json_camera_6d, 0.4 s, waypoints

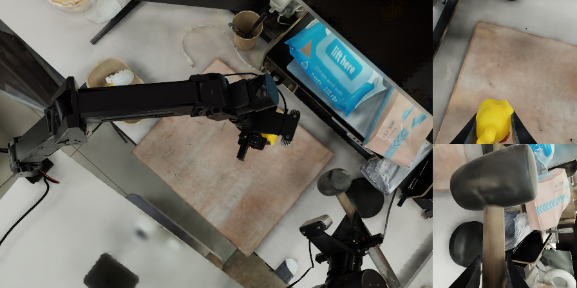R 286 156 862, 34 -70 63, 51 -43 -74, 20. L 117 -21 924, 52 34 78, -35 92 -16, 30. Camera 1022, 0 -18 -98
{"right": {"position": [0.286, 0.156, 0.862], "rotation": [-0.788, -0.578, -0.213, 0.514, -0.428, -0.743], "gripper": 0.020}, "left": {"position": [0.117, -0.021, 0.924], "rotation": [0.774, 0.193, -0.603, -0.355, 0.921, -0.161], "gripper": 0.030}}

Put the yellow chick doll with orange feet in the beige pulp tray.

{"right": {"position": [0.286, 0.156, 0.862], "rotation": [-0.788, -0.579, -0.212, 0.514, -0.428, -0.743], "gripper": 0.000}, "left": {"position": [-0.035, -0.072, 0.922], "rotation": [0.678, 0.412, -0.608, -0.596, 0.793, -0.127], "gripper": 0.000}}
